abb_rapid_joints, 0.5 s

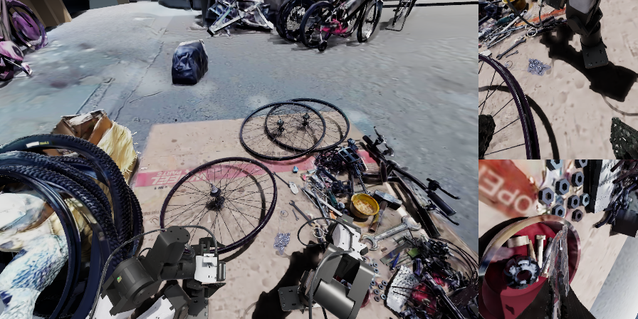R joints -41 71 33 -59 40 13, 33 -403 77, -49 -42 -76, -61 -46 65, 6. L joints -46 34 57 -66 26 46, 63 58 275, 13 -78 -62, -94 9 -31, 93. Camera -119 8 894, 69 -5 -72, -9 -100 -2
T_ROB_R: MoveAbsJ [-40.9,70.6,33.3,-59.2,39.9,12.9], vmax, fine, tool0;
T_ROB_R: g_MoveTo 6.2;
T_ROB_L: MoveAbsJ [-46.4,34.2,57.3,-66.3,26.4,45.9], vmax, fine, tool0;
T_ROB_L: g_MoveTo 93.3;

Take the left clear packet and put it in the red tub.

T_ROB_R: MoveAbsJ [-41.0,70.5,33.1,-61.3,41.0,13.1], vmax, fine, tool0;
T_ROB_R: g_MoveTo 0.0;
T_ROB_L: MoveAbsJ [-46.4,34.2,57.2,-66.3,26.5,45.9], vmax, fine, tool0;
T_ROB_L: g_MoveTo 94.0;
